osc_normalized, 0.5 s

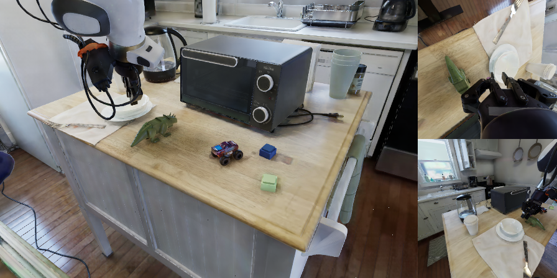R 503 31 98, 21 38 -90, 44 78 44, 30. Camera 19 -552 412, 70 46 -55, 52 -85 -4

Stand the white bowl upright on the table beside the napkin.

[0.055, 0.090, -0.212, 0.000, 0.000, 0.000, 0.32]
